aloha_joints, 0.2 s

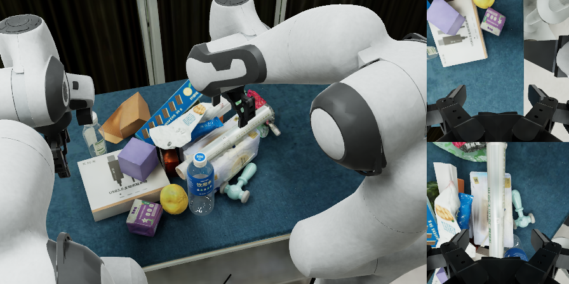R joints -4 -9 21 -141 4 132 29, 442 -116 224, 0 0 -100, -87 -50 0, 85. L joints 0 -40 1 -154 1 112 46, 323 252 306, -3 0 -100, -100 2 3, 85. Camera -374 90 1158, 62 -13 -78, -20 -98 0
[-0.008, -0.706, 0.015, -2.694, 0.012, 1.958, 0.801, 1.00, -0.070, -0.163, 0.368, -2.457, 0.068, 2.304, 0.507, 1.00]

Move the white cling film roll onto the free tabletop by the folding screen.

[-0.008, -0.706, 0.015, -2.694, 0.012, 1.958, 0.801, 1.00, -0.075, -0.105, 0.376, -2.468, 0.043, 2.369, 0.529, 0.71]
